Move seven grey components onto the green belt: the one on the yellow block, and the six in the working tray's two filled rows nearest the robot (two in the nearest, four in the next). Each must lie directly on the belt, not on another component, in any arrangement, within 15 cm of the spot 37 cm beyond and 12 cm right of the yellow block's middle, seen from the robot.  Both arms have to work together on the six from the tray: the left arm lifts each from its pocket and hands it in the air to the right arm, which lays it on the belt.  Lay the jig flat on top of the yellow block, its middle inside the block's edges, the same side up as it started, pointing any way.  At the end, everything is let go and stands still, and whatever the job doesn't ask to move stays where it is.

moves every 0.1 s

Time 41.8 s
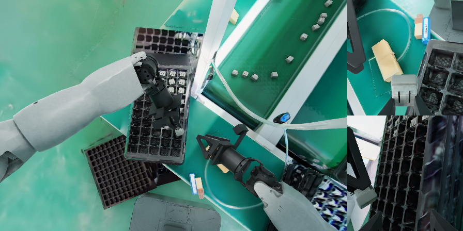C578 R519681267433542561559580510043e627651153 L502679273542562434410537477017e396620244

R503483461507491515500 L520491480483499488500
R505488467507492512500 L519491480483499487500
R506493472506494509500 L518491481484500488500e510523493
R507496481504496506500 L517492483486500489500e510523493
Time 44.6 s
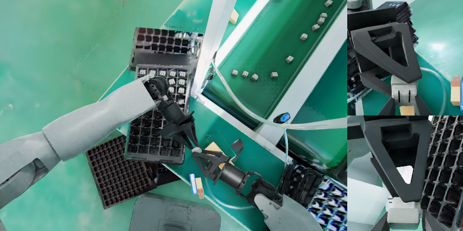C578 R513676256418519554539588527027e629651145 L514676258554521419422547460017e402634240

R499500501500500500488
R499500500500500500488
R499500501500500500488
R500500501500500500490
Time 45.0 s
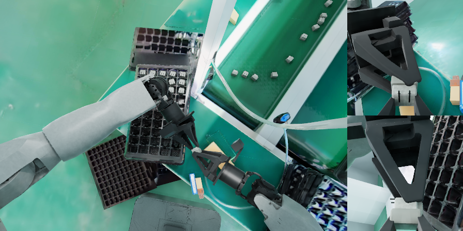C578 R513676256418519554538588527017e628651145 L514676258554522419421547460017e402634240

R500500501500500500494
R500500501500500500494
R500500500500500500494
R500500500500500500504
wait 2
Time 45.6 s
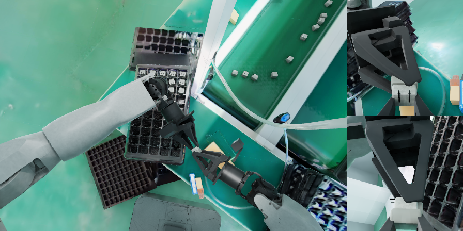C578 R513676256418519554538588527017e628651145 L514676258554522419421547460017e402634240

L500499500499500500515
L500499500499500500515
L500500500500500500510
hold
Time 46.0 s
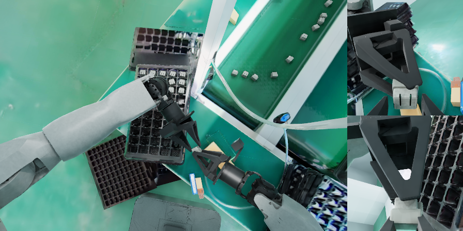C578 R513676256418519554539588527017e628651145 L514676258554521419422547460030e402634240

hold
hold
hold
R504502504497502497500 L496499509
R508506508494504494500 L491499517
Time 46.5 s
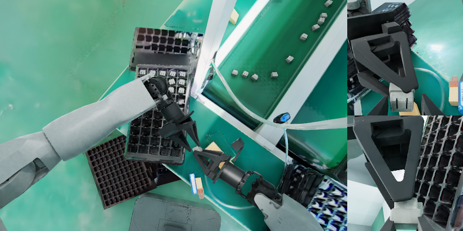C578 R514678257420524556542588523017e628651146 L513676259553521418421547461030e402633240

R509511519491508490500 L486500526505499504500
R508513526491509487500 L483501530511499508500
R507515534492510486500 L482501529516500511500
R506517538492511486500 L483501526518500511500
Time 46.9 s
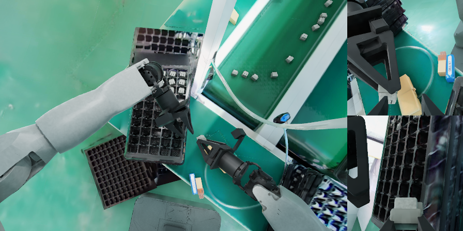C578 R519685268436546561561579505017e625653153 L508677270550540423416544469030e402629243

R509523540492512485500 L483502523519500511500
R509524540494512485500 L484504519518501511500
R511525541495512485500 L484505519517502511500
R514526543496512484500 L484504520518502510500
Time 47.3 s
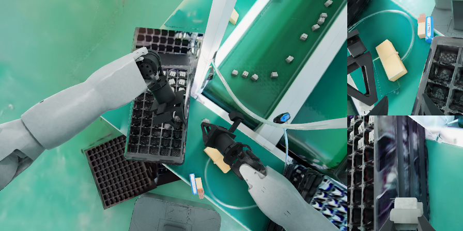C578 R525697283460565565577562485017e616658165 L502679278540566436409537481030e399622244

R517527545498512484500 L484503521519502510494
R519528545499512483500 L483503521519502509494
R523529544500512483500 L483504522518502509495
R524529544501512483500e475500535 L482504522518503509500
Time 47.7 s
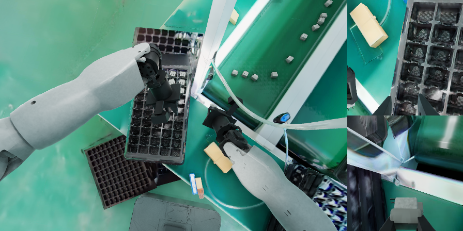C578 R534710300490572568586541469017e606661178 L496681287527586456404527494024e397618245

R528529543502512483500e475498534 L481505523519504508500
R531526544503511483500 L482505524519504507500
R535523543505511483500 L480506526519505507500
R537524540506511482500 L479506527519505507500
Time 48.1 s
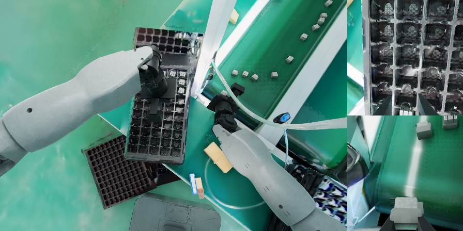C578 R548721317519567572588521457017e595660189 L489684297515597481402516507023e394616245

R539524535507510483500 L478507528518506506500
R541522532508509483500 L478509529518507505500
R546516526509508483500 L476512530517507505500
R550510523510508484500 L476516529516507505500
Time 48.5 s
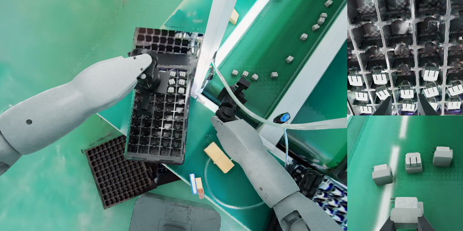C578 R566730329543551575585506447017e585660197 L482687310506600507402505521023e392616243

R546503515509507487500 L479522523512507503500e493500496
R542500509508505489500 L483526517508506502500e495499498
R528503506505502494500 L487523510503502502500
R521509505503502497500 L493518505
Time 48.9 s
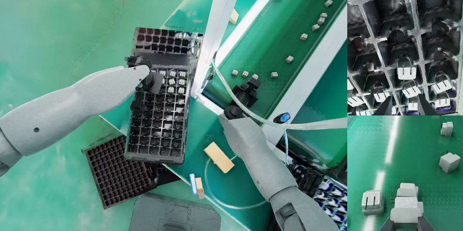C578 R582731332553537576582501443017e582660199 L476695317504598517404499527023e390617242

R508506503 L499514500
R498502502 L500513498
R495499501 L501509497e501497502
R498500501 L500505498e500495502
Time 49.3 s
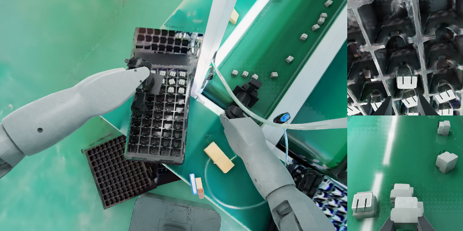C578 R582732333554536576581500442017e580660200 L476700316504599516404500527023e391618242

hold
L500497503
L500497502
hold
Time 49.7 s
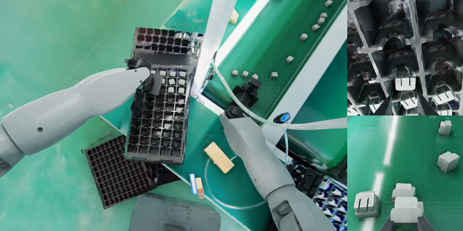C578 R582732333554536576582501442017e579660200 L476699316504599516404500527023e391617242

hold
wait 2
R500505500497500501500 L499507499
R500510499495500502500 L499515498
R500511500495500503500 L498519498
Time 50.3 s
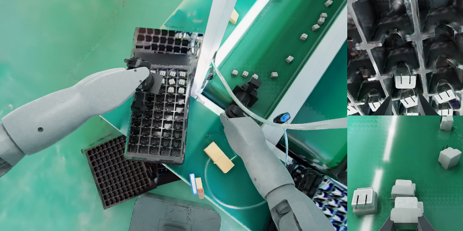C578 R582734333553539575582500442017e579660201 L476700317505598517404500527023e391618242

R500511500496500503500 L498521496
R500509499497500503500 L500518495
R500507499498500502500 L501513497
R500504499 L500508498500501500495
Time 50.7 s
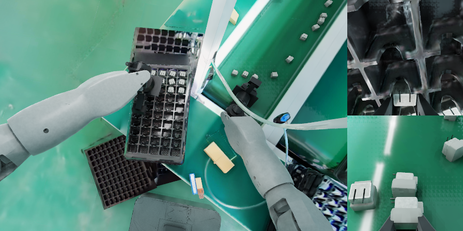C578 R582737333551543574582500443017e577660201 L476704317506598517404501527022e392620242

R500503499 L500507497500501500495
R499502499 L499506496
R499502499 L499505497
L499505497
R500500500 L500500500
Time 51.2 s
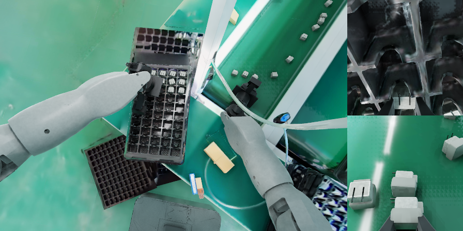C578 R582737333551544574582500443017e577660201 L476705317506598518404501527018e392620242

hold
hold
hold
R500500500500500500514 L500500500500500500494
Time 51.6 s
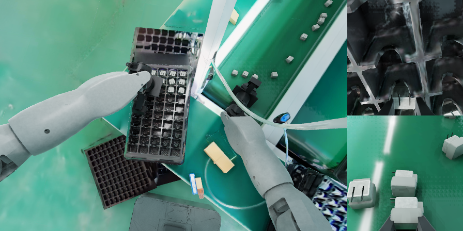C578 R582738333551544574582500443019e577660201 L476705317506598517404501527018e392620242

R500500500500500500514 L500500500501500500494
R500500500500500500510 L500500500501500500491
L500501500500500500494
L499501501500500500494
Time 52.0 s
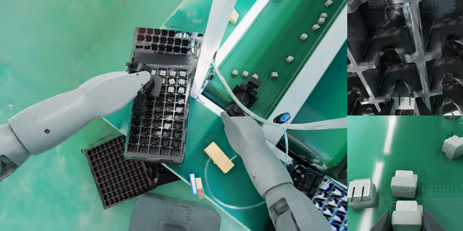C578 R582738333551544574582500443029e577660201 L476705317506598517404501527017e392620242

L500500500500500500504
hold
R500496498501500499500 L500495502
R501492495502500499500 L500490503
R499488494503500498500 L500485504
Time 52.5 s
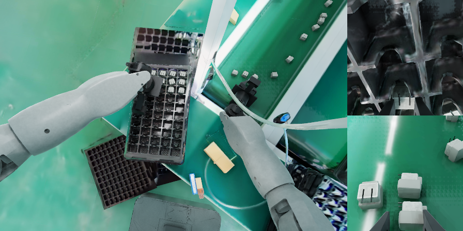C578 R580734333551543575582501443029e579660201 L476705317505598517404501527017e392620242

R502487492504500497500 L500483504
R500486492504500496500 L501480503
R498486492504500496500 L499478503
R478492495498497501500 L497474503
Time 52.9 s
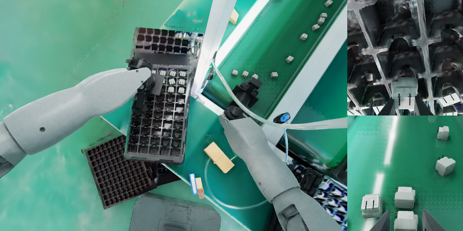C578 R580728331553537576582501442029e584660199 L477699317505599516404500528017e391617243

R459499499492494506500 L497470503
R447497492489491511500 L506468490495496499500
R440492484489489515500 L514468477489493498500
R444484474490488517500e522506478 L522475469485492496500
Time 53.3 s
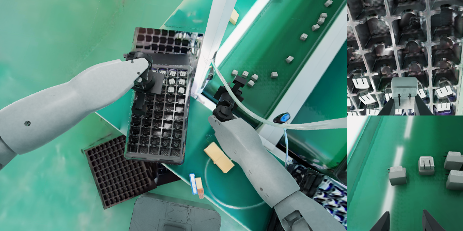C578 R556724328534556576588508454029e588660196 L479689310506600505402504520017e390613243

R456482467491489517500e526506474 L524482467483491495500
R466483458492490517500 L526487467481492494500
R467482454492489517500 L525489468481493493500
R469476453494489517515 L523490471481494493500
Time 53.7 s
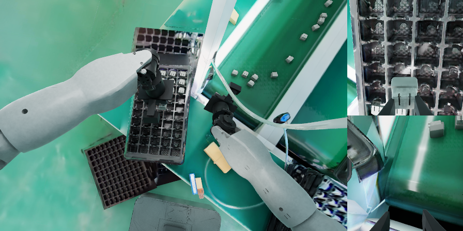C578 R540716312507570571590526466032e599660186 L489684295516596478402517506017e393612245

R470471455496488518515 L520491473481494493500
R474470454497488518508 L519492475481495492500
R478471452498488518500 L519494474481495492500e506513499
R481473449499488518500 L518496475480496491500e506516497
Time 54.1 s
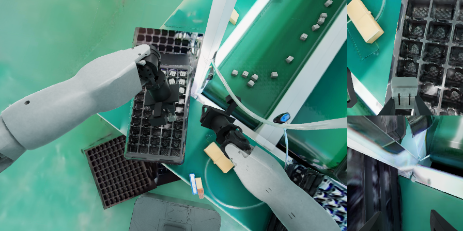C578 R528701295475569568585550481043e610659175 L497680284529584455405529492017e395614246

R484473449500488517500 L518499473479497490500
R488473450502488517500 L517498475480497491500
R490473451503488517500 L517497476481497490500
R495476452504489517500e532481464 L516497476481498489500
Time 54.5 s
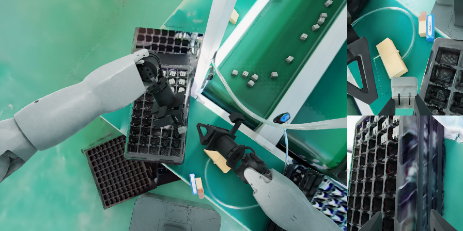C578 R521688277446555564570571498043e622654161 L504677274543563435410538478017e397620245

R497478453505489517500e530479464 L515498476480499489500
R501480456507489515500 L515498477481499489500
R504483459508490514500 L517497478482499488500
R505487465508491512500 L515498479485500489500
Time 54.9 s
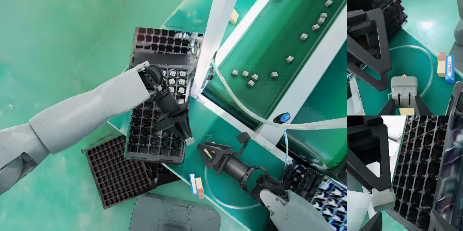C578 R519677260425532558550585517043e631647149 L510676265552536422417545466017e400627243

R507491471507493510500 L514499481487500491500e508524491
R507494479505495507500 L512499483491500493500e506521491
R506496484504497505500 L512500483493499495500
R504499492503498503500 L505502489497500498500
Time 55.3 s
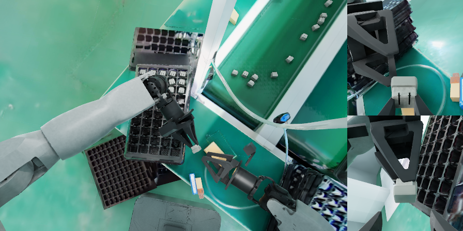C578 R521674253418519554539588527043e635643142 L514676259554523419421547460017e402633240

R502501497 L502499496
R501502499
R500502499 L501498501
R500502499 L501498501
R500502499
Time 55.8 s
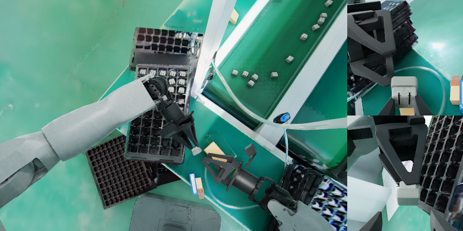C578 R521674252418518554538588528043e635643142 L514676258554522419422547460017e401634240

R501502499
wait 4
R493502505500501500494
R486504509500500500494
R482503511500500500490
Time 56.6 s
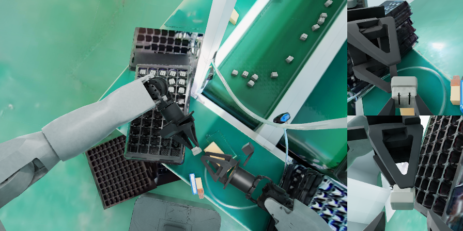C578 R519676254418519555539588527036e633645143 L514676258555522419422547460017e401634240

R481503510500500500494
R486500509
R490500508
R493500505
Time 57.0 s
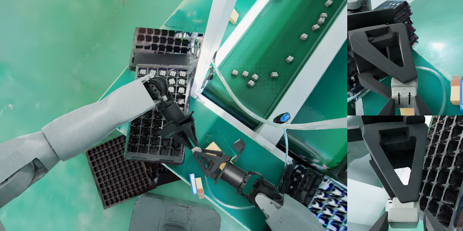C578 R514677257419519555539588527031e630650146 L514676258555522419422547460017e401634240

R495501503
R497500501500499500494
R498500501500500500494
R499499501500500500488
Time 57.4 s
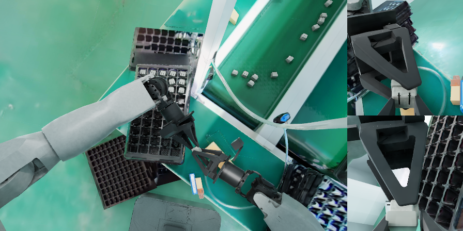C578 R513677257418519554538588527023e629650147 L514676258555522419422547460017e401634240

R499499501500500500488
R500500501500500500488
R500501501500500500490
R500501501500500500494
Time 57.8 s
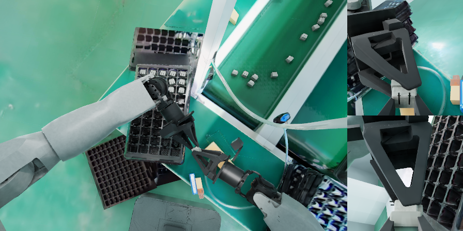C578 R513677257418518554538588528017e629650147 L514676258555522419422547460017e401634240

R501501501500500500494
R500500501500500500494
R500500501500500500504
R500500500
hold
L500499500500500500515
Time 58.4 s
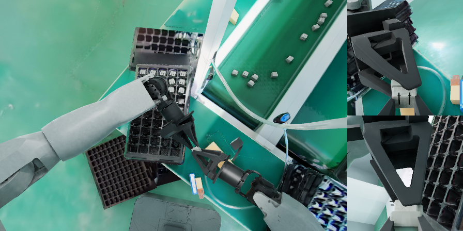C578 R513677257418518554538588528017e629650147 L514676258555522419422547460019e401634240

L500499500500500500515
L500500500500500500510
R499498499 L499502501
R499498499 L499502501
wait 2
R505503504497503496500 L495500509
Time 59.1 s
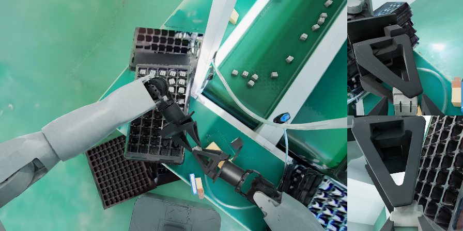C578 R513678258419521555540588526017e629650148 L514676258555521419422548460030e402633240

R510506508495505492500 L490498518
R511510518493508489500 L486500526505500505500
R511514528492510487500 L485501528511500508500
R511518536493511485500 L486501526515501511500
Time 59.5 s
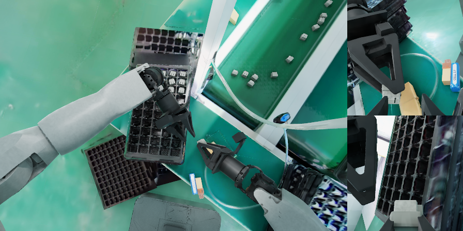C578 R518685265432541561558581510017e627651151 L510677267552533421418545465030e402630242

R509518539494511484500 L488500523516500512500
R511521541495512484500 L488501522517500512500
R512523542496512484500 L488503519517501511500
R515526544497512483500 L490504518518501511500
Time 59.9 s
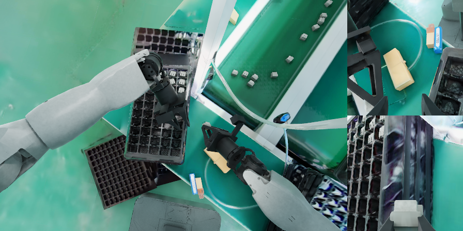C578 R525696281456560566576564492017e620655163 L506679276544560433411538476030e400623245

R516526545498512483500 L491503517518500511500
R518526546499513483500 L491502518517501511494
R520527547500513483500 L491502520517501510494
R522529546501512483500 L492503521518501510495
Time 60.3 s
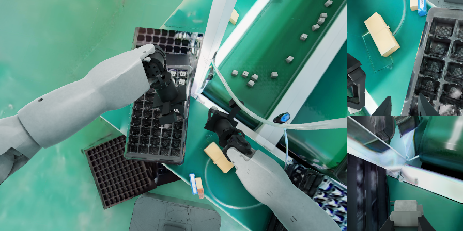C578 R534708298485569570587543476017e609659175 L502680284532581450405529486024e399618246

R524529546502511482500 L492503520518502510500
R528528546503511482500e471500534 L492504521518502510500
R529527546504511483500 L493504523518502509500
R533523545506511483500 L494505524518503508500
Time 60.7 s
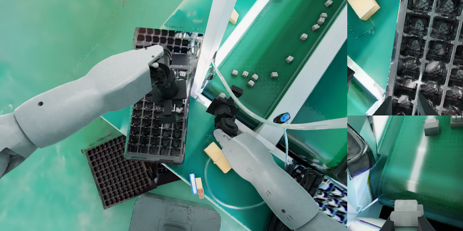C578 R547721315514566574591521464017e598660188 L499683293519595474402518495023e400615248

R535523544507511483500 L494505525519503508500
R537520540508510483500 L494506526519503508500
R538518536509509483500 L496507527518504507500
R537512528509507486500 L498510528517505507500
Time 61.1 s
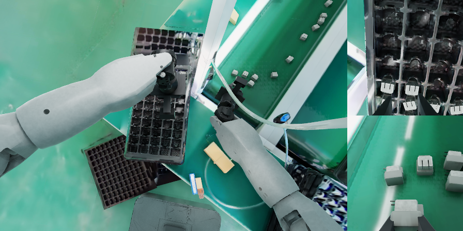C578 R563729330540550577588504452017e585660197 L495686305507600500400507503023e401614248

R535506522508505489500 L497512529517505506500
R524506516506503494500 L499517524513504504500e508514498
R518509511503502497500 L498522520509503503500e508518497
R507506505 L498528507503501502500
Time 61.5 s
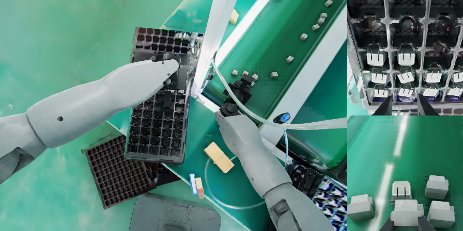C578 R574733336547542578586500448017e578660202 L495690316502598519400501509023e403617249

R500502502 L499527497
R496499502 L501520495
R497499502 L501513498
R499498501 L500507499
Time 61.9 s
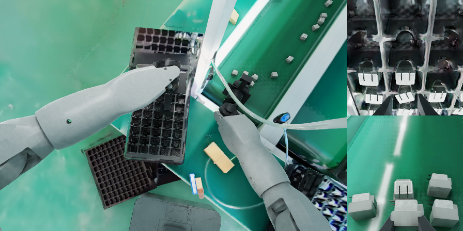C578 R572733336546542578586500449017e576660202 L495697315502598518400500509023e405620248

R500498501 L500504499
L500503498
L500503498
L500503498
L500503498
L500502499
hold
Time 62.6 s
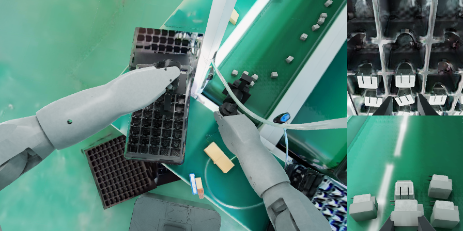C578 R572733336546542578586500449017e576660202 L495697315502598517400500509023e405621248

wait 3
R500505500498500501500 L499508500500502500500
R500510500497500502500 L500515500
R500513500496500502500 L499519499
R498513499496500503500 L500518498
